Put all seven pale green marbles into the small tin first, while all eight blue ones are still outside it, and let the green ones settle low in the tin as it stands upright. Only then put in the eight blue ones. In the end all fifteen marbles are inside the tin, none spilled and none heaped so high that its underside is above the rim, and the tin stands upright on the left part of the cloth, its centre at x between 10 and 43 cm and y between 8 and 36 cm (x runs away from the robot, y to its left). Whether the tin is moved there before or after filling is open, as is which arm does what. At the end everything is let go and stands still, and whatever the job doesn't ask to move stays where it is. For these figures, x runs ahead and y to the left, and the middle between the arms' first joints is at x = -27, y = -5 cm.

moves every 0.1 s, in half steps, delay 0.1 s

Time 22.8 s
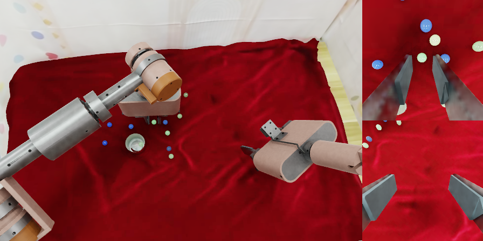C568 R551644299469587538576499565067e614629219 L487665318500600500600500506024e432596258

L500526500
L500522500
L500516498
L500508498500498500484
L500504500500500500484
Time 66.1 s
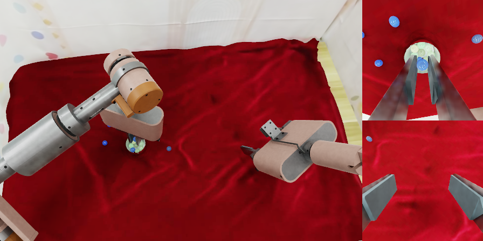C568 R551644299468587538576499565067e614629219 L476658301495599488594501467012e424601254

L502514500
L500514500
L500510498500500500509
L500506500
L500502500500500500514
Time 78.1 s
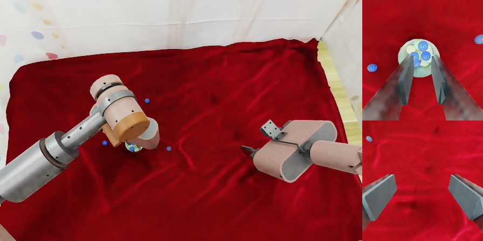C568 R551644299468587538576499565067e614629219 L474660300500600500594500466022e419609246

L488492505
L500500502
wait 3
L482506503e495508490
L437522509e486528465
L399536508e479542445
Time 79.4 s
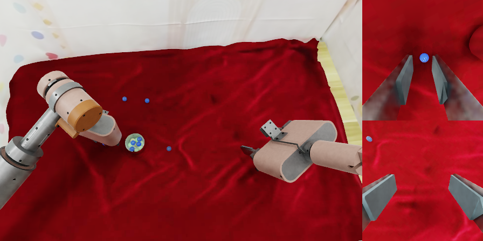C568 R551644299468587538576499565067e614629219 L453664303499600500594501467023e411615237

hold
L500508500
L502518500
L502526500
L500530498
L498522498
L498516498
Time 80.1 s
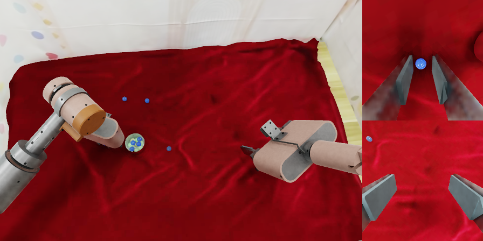C568 R551644299468587538576499565067e614629219 L454668302500600500594500467023e412616236

L500508500500500500485
L500504500500500500485
L500498500500500500495
L500494500
L500482500
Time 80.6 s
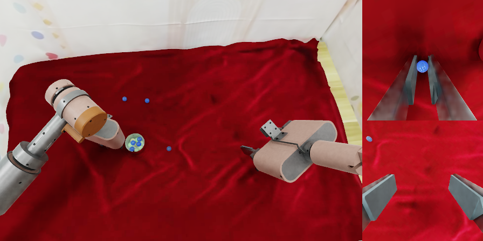C568 R551644299468587538576499565067e614629219 L454670302500600501594500467012e412616235

L500470500
L528458496
L555450489
L542466494
L516488499e501492512
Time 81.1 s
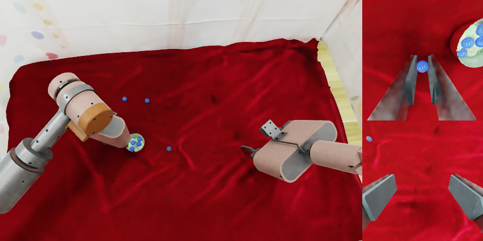C568 R551644299468587538576499565067e614629219 L460662301500600500594500467012e415615237

Le494494508
hold
hold
hold
L534490496e511488517
L597472483e534470544
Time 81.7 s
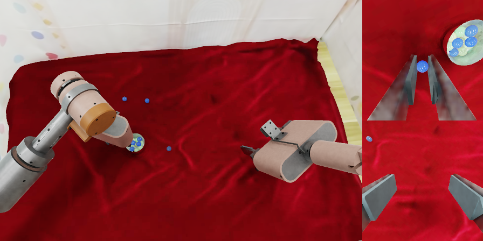C568 R551644299468587538576499565067e614629219 L461660301500600500595501468012e416614239

L611466478498504502500e539464548
L563480487e524478529
L516494497
hold
hold
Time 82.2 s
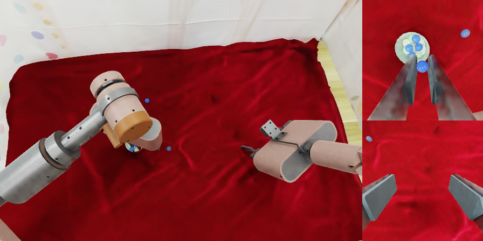C568 R551644299468587538576499565067e614629219 L478656298500600500594500466012e421609246

hold
L496512502
L496524502
L494516500
L498516500
L498520500
L498520500
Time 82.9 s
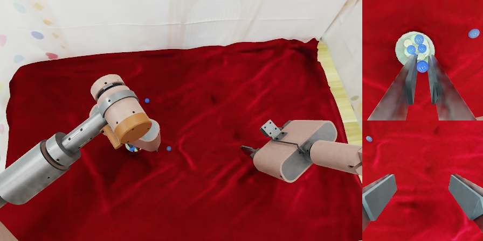C568 R551644299468587538576499565067e614629219 L477659298500600499594500466012e420610245

L498512500
L500508500
L500504500500500500506
L500500498500500500506
L492480530500500500509
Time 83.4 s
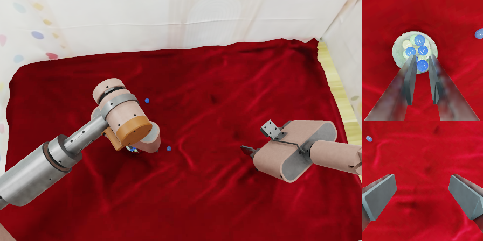C568 R551644299468587538576499565067e614629219 L477662298500600499594500466016e420610245

L483462561500500500506e493456546
L485470547e492466534
L495488516
hold
hold
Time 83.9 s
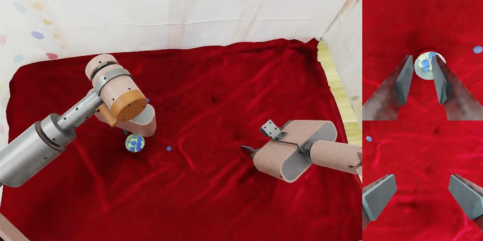C568 R551644299468587538576499565067e614629219 L474657306499600500594501467023e419604251

L499504514e500494506
L495514548502502498500e499478520
L483526589504502496500e498458536
L467528618506498496500e499444546
L453524624508496498500e499438548
L450514609508496498500e500442542
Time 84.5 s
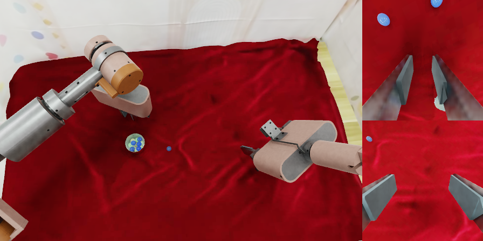C568 R551644299468587538576499565067e614629219 L470663324501600503594500465023e419597257

L462506572506496500500e499460526
L482500529e499484510
L496498506
hold
hold
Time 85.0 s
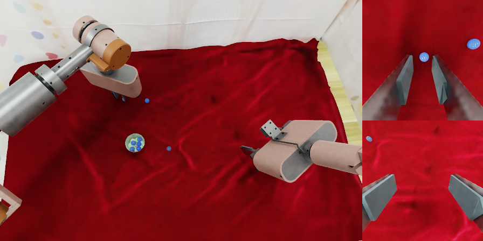C568 R551644299468587538576499565067e614629219 L463664336501600506594501467023e419590262

hold
L502508502
L502516502
L502524500
L500528500
L500522500
L500516498
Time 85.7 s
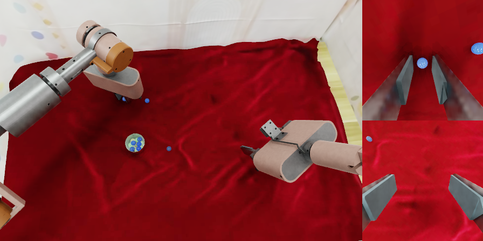C568 R551644299468587538576499565067e614629219 L464668337502600506594500467023e421590262

L500508500500500500485
L500504500500500500485
L500498500500500500495
L500494500
L500482500
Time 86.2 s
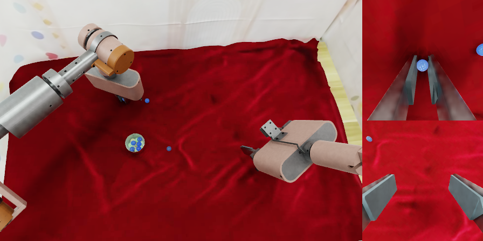C568 R551644299468587538576499565067e614629219 L464670337502600506594500467012e421590262

L500470500
L510460470492500504506
L515452447486500507500
L512468465490502503500
L507490490
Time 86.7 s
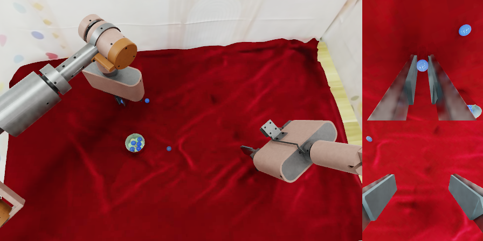C568 R551644299468587538576499565067e614629219 L466662331499600500594501467012e421589262

hold
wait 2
L507498482496498502500e502506496
L521496441490498503500e507518488
L534490398482500507500e509532480
L541486372477502509500e515538475
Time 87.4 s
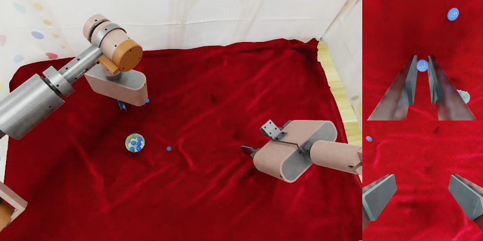C568 R551644299468587538576499565067e614629219 L468660323497600495595501468012e422591261

L533482382481502509500e513536475
L521486419488504505500e509524482
L510494466494504502500e504510492
L502498494
hold
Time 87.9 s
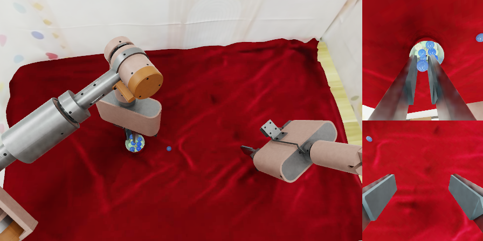C568 R551644299468587538576499565067e614629219 L474657303492598483594501466012e424597257

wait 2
L500506504
L502510506
L502510506
L502510506
L500512504
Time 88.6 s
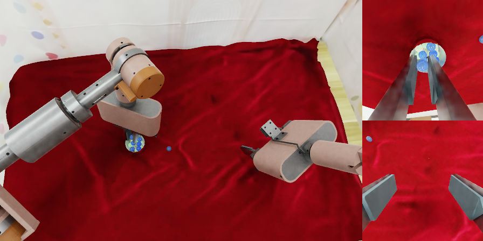C568 R551644299468587538576499565067e614629219 L474659303492598482594502466012e425597257

L500512504
L500508502500500500509
L500506500
L500502500500500500514
L500500500500500500506
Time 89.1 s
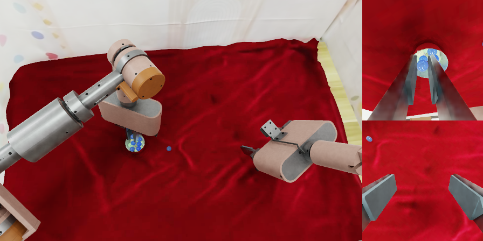C568 R551644299468587538576499565067e614629219 L474660304492598482594502466017e426596257

L508486506500500500504
L513472515
L511478511
L504490504
hold
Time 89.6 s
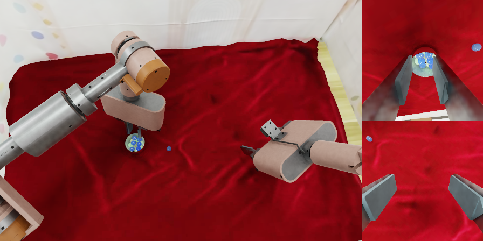C568 R551644299468587538576499565067e614629219 L476657306492598483594502466024e427594259

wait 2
L503506512504498498500e500500500
L513516547514498493500e500496502
L519526587525498487500e502490506
L520528613531498486500e502486508
L515522621535500488500e501486510
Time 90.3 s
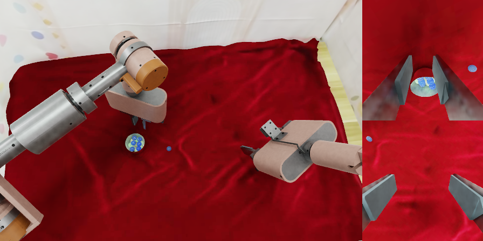C568 R551644299468587538576499565067e614629219 L479661317498600494594500467024e427594259

L508514605531500490500e500488508
L502508568520500495500e500492504
L498502528508500498500e502496502
L500500506
hold
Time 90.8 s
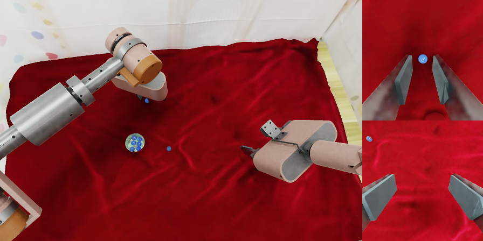C568 R551644299468587538576499565067e614629219 L481664336504599513594500467024e428592261

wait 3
L500510502
L500518504
L500524502
L502526500
L500522498
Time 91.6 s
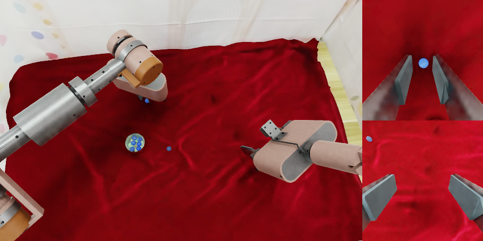C568 R551644299468587538576499565067e614629219 L481667337505599513594500467024e428592261

L500516498
L500508500500500500484
L500504500500500500484
L500498500500500500494
L500494500
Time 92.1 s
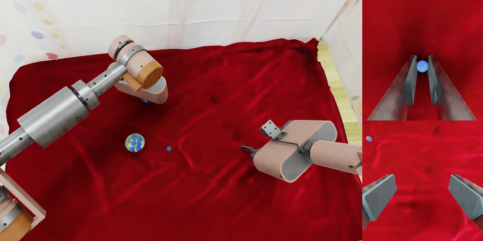C568 R551644299468587538576499565067e614629219 L481669336505599513594500467012e429592260

L500482500
L500470502
L493458474492500504500
L485450445484500507500
L490468461490502503500
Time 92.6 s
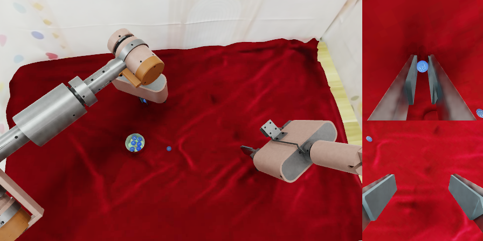C568 R551644299468587538576499565067e614629219 L480663332503600509594501467012e428592261

L499490490
hold
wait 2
L497500486498498502500e496506496
L491496443490498503500e487522485
L481490401482500505500e475538473
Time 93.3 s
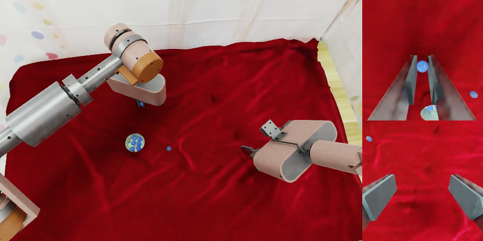C568 R551644299468587538576499565067e614629219 L479660327501600505594501467012e426592260

L473486378478502507500e470546464
L468484386481502509500e472542466
L474488422488502505500e479528475
L488496467e489514487
L498500492
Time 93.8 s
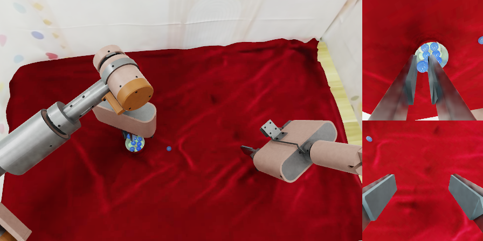C568 R551644299468587538576499565067e614629219 L473657303495599490594502466012e421601254

hold
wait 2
L504504492
L509510484
L509510484
L509510484
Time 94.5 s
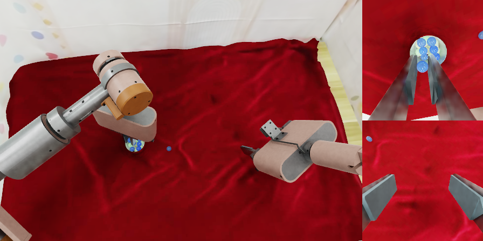C568 R551644299468587538576499565067e614629219 L473658301495599489594501466012e420602252

L509512486
L507512488
L502508494
L500506498
L500502500502500500506
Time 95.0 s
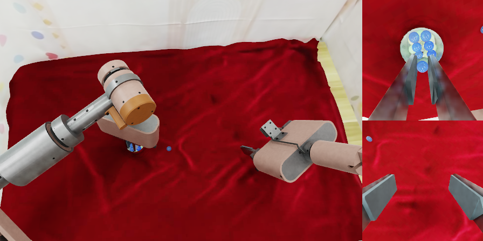C568 R551644299468587538576499565067e614629219 L475660298495599489594501466012e421604251

L500500500502500500506
L524484509500500500509
L545472519500500500507
L533480516
L512492507
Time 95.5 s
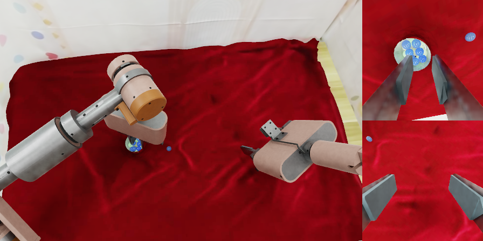C568 R551644299468587538576499565067e614629219 L480657300496599490594501466023e425602253

hold
hold
hold
L534516496506500498500e521510491
L603544490516500493500e560530471
L621548487519500491500e570532464
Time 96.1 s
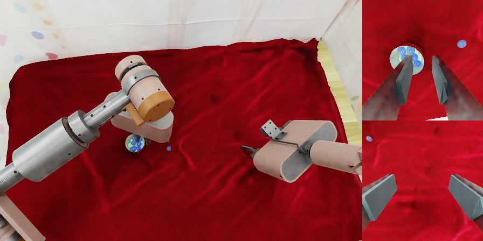C568 R551644299468587538576499565067e614629219 L485659301496600495594502467023e428602252

L571526486508502494500e541518478
L520506493
hold
hold
hold
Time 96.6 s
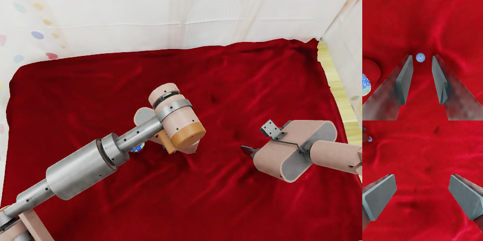C568 R551644299468587538576499565067e614629219 L499664298500600500594500466023e436606248

L500508502
L500518502
L498526500
L498528500
L500522500
L500516500
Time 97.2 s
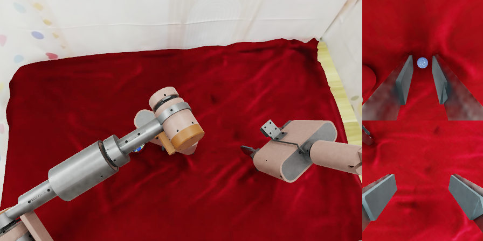C568 R551644299468587538576499565067e614629219 L498668299500600500594500466023e436607247

L500508500500500500485
L500504498500500500485
L500498498500500500494
L500494500
L500482500
